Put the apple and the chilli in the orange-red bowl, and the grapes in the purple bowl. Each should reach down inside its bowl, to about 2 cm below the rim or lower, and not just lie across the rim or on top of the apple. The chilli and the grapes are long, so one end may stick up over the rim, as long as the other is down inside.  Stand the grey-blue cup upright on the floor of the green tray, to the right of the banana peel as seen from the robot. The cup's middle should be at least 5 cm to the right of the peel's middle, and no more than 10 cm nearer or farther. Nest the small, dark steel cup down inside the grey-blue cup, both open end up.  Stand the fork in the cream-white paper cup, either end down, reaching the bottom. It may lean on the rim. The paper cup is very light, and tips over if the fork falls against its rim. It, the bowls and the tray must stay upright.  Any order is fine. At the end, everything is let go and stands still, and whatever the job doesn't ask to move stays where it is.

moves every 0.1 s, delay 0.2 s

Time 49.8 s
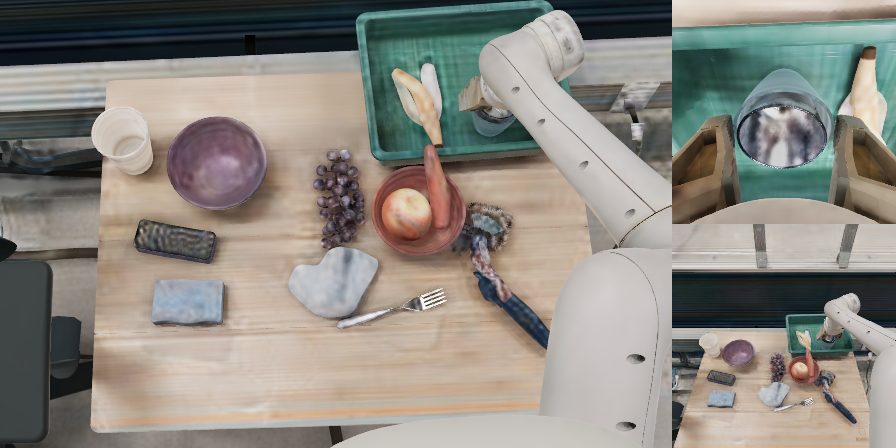C572 R564812405499597524600500506091e579711301

R500504499
hold
hold
hold
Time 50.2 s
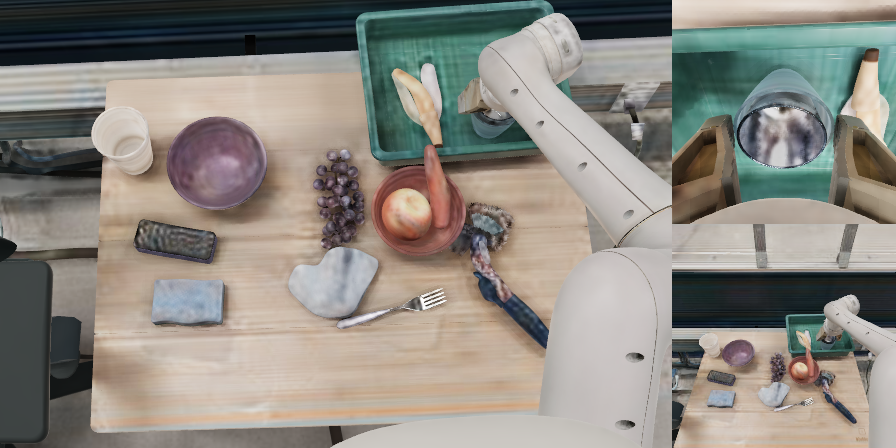C572 R564813405499597524600500506091e579712301

R500501499500500500514
R500501499500500500514
R500501499500500500512
hold
hold
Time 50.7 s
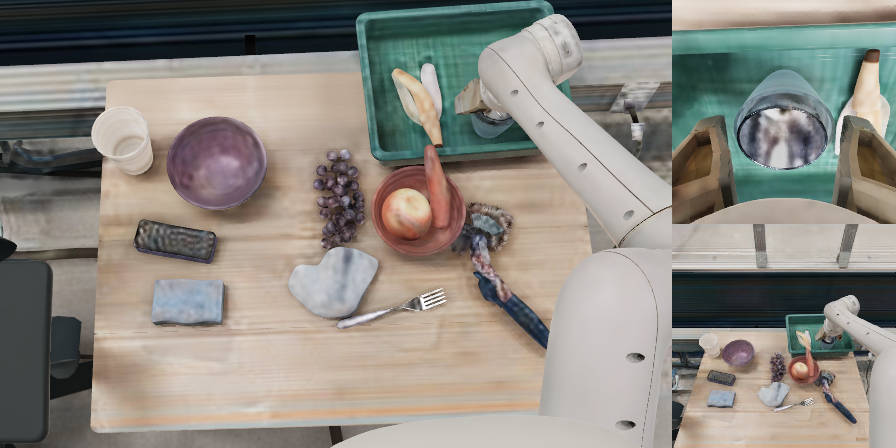C572 R564813405499597524600500506104e579712301

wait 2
R500492500
R500484500
R490471496
R479463492
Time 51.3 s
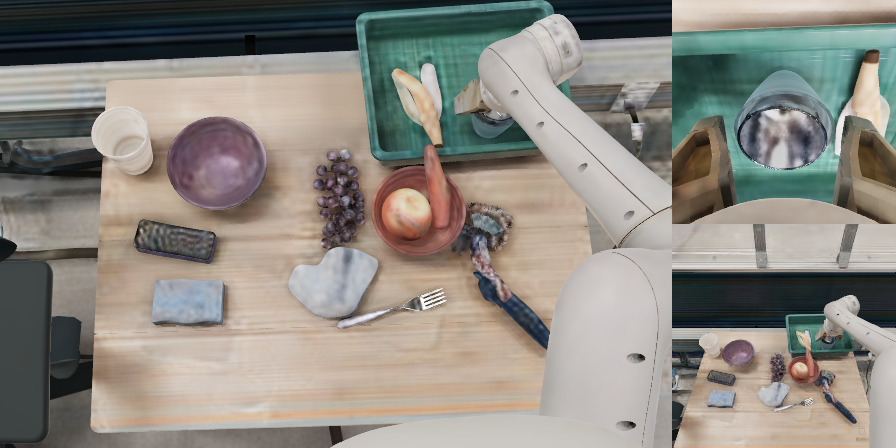C572 R564812405499597524600500505104e579711301

R474459491501499500496
R474459491
R473459491500500500495
R473459490
